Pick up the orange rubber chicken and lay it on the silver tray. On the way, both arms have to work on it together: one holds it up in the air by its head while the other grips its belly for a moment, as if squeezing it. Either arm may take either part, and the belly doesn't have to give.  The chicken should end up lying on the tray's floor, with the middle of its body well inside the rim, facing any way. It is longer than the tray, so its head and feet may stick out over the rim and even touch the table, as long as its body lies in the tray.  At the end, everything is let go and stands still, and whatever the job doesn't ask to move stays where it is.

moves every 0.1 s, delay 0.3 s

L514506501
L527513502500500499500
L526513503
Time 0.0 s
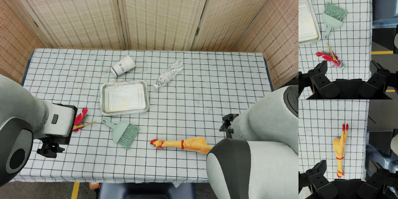C566 R557642274501600498497498400085e552558157 L433641282498600501492501400085e427557163

L522512503
L525511503500500499500
L532515503
L532517504500500498495
L530515504500500498495
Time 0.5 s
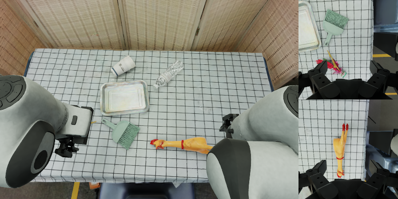C566 R557642274501600498497498400085e552558157 L443646283499600501492501400085e427556166

L529514503
L531514503500500499500
L531514504
L530514504500500499500
L531514504500501499500
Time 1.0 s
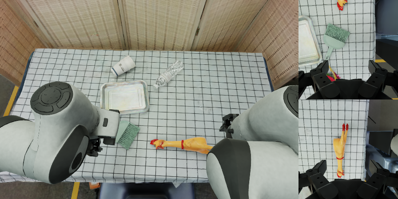C566 R557642274501600498497498400085e552558157 L460654284501600500491501400080e428553174

L532514504
L530514504499500498500
L530515504499500498495
L530515504500500498495
L531515503
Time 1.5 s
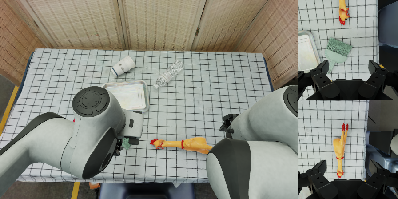C566 R557642274501600498497498400085e552558157 L476661285503600500490500401080e431551184

L531516502
L530517504499500499500
L528517505
L527519505500500499500
L527521504
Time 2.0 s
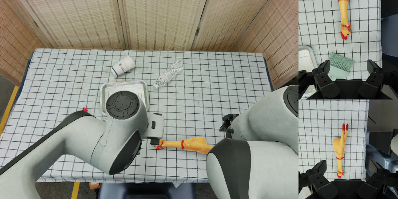C566 R557642274501600498497498400085e552558157 L491670286505600499489500401074e435550197

L526522502500500499500
L523524503
L517523504500500499500
L515522503
L512516502
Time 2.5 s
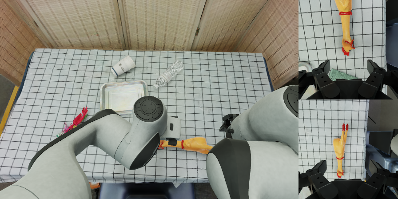C566 R557642274501600498497498400085e552558157 L505680287507600499489499401074e441552211

L507513502
L503512502
L501512501
L501510501500500499500
L502507501
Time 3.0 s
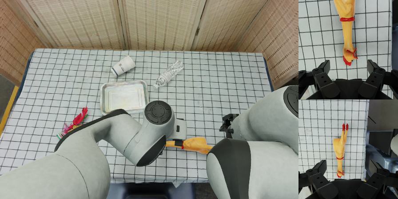C566 R557642274501600498497498400085e552558157 L511690288508600498489499401074e444555222

L501507501
L501508501
L501508501
L501506501
L501502501
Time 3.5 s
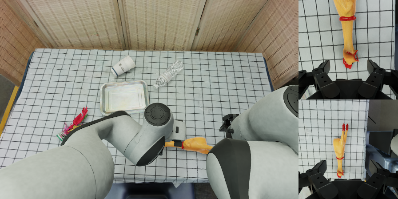C566 R557642274501600498497498400085e552558157 L511694288509600498489499401074e445556225

hold
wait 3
L500514500
L500527499
L500524499
L500517500
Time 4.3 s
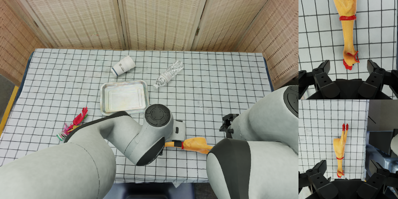C566 R557642274501600498497498400085e552558157 L512696288508600498489499401074e446557228

L500511500
L500517499
L501516499
L500510501
L501507500
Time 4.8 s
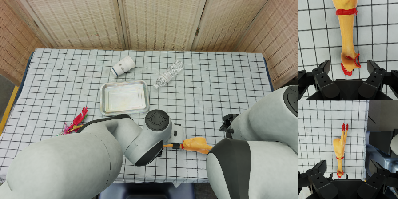C566 R557642274501600498497498400085e552558157 L511707287508600498489499401074e449561234

L500508500
L500509500
L500507501
L501505500
L501504500501500500460
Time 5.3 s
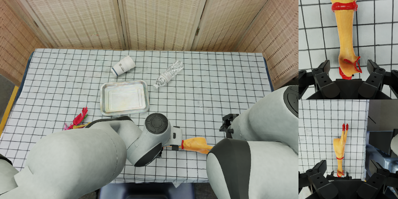C566 R557642274501600498497498400085e552558157 L511712287508600498489499401074e451564238

L500504501501500500460
L500503500500500500460
L500502500500500500460
L501500501500500500460
L501500501500500500460
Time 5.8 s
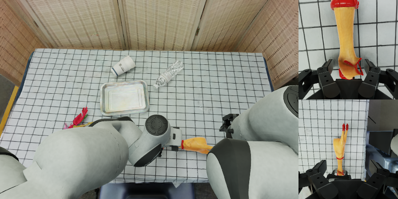C566 R557642274501600498497498400085e552558157 L511715287508600499489500401058e452565240

L501500500500500500460
L500500500500500500460
L500500500500500500460
L500491500
L500481500
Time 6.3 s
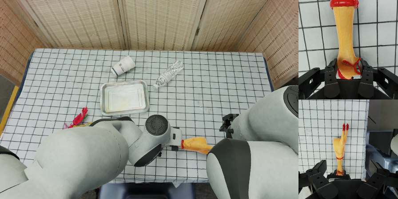C566 R557642274501600498497498400085e552558157 L511715287508600499489500401042e452565239

L499468500
L497463499
L497475499
R493500506 L495477501
R486501512 L492474504
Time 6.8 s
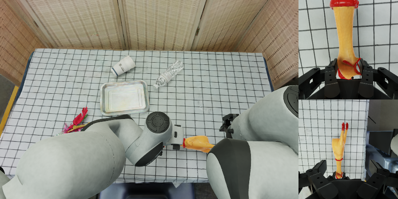C566 R557642274501600498497498400085e552557157 L512706288508600499489500401041e450561234

R482501516500501501500 L490465506
R479501519 L485467509499501500490
R477500521500502501500 L482475512
R473501523 L478478516
R473501523500502501500 L477482518500501499490
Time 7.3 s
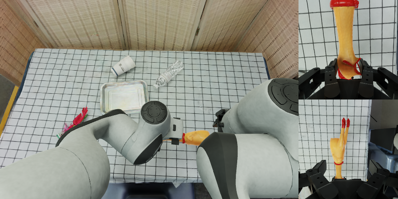C566 R552643279501600499497499400085e552555162 L508691290508600499489500401041e444555223

R474501524 L477486517
R472500524500501502500 L474491519500501500490
R482501516 L483494512
R483501516500502501500 L484495512
R479500518 L480496515500502500490
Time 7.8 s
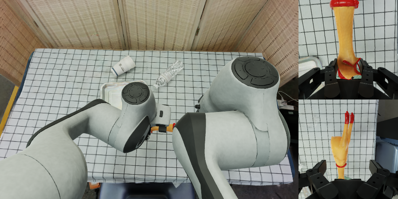C566 R538643290499600499494499400085e551552174 L496681299509600499488500401041e440553218

R470501525500501501500 L470496523
R481502517 L481497515
R484501516500501501500 L486498512
R478499518501502501500 L482497515
R469501525 L471496523
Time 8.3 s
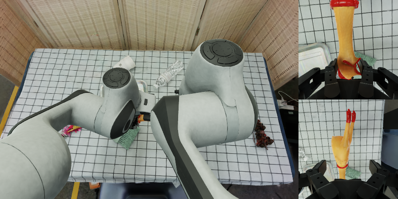C566 R526644300498600499492499400085e550550186 L485679308508600499486500401041e438553219

R482503517 L480498515
R485501516500501501500 L486499512500502500490
R479499519500502501500 L482497515
R470501525 L471496523
R481503517 L480498515
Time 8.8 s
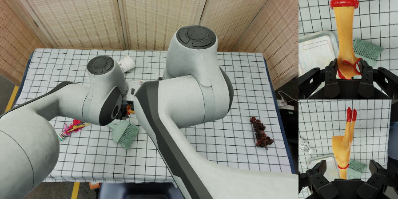C566 R516644309496600500490499401085e548550197 L475678316508600499485500401041e436554222

R485500516500502500500 L486498513499501499490
R480498518 L482497515
R470501525500501501500 L471496523500501500490
R482504517 L481498515
R485501516500501501500 L487498512
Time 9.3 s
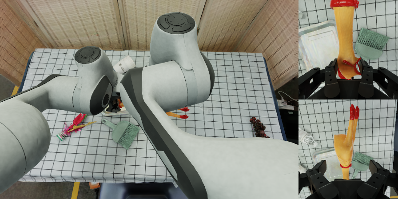C566 R505644318495600500487500401085e547551207 L465677324508600499484500401041e434555226

R480498518 L482497516500501500490
R470501525500502501500 L470496523499501500490
R482503517 L480498515
R485501516 L486497513500501499490
R480498518500501500500 L482496515
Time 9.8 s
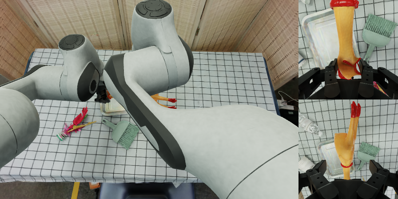C566 R493644328492600501485500401085e544555219 L453675334508600499483500401041e432556231

R470501525500502501500 L471496522500501500490
R482504517 L481499515
R485501516 L487498514
R481498517500501500500 L484496514500501499490
R475500520 L477496517
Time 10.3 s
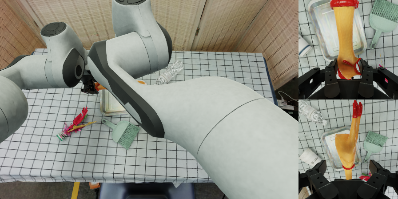C566 R482646338491600501483499401085e541561231 L441674343508600498482500402041e429559236

R482503517 L481498514
R488500513500501500500 L491498510500501500490
R490499510 L493498508
R491501508 L491498507
R493502507 L492499506
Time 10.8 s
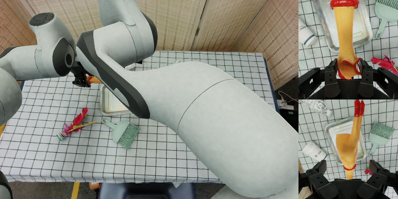C566 R472646346490599501482499402085e537567240 L432673350508600498482500402041e426562242

R494500506500501500500 L494499505
R495500506 L495498504
R495500506 L495498504
R495501506 L495499504
R496501504 L496499503
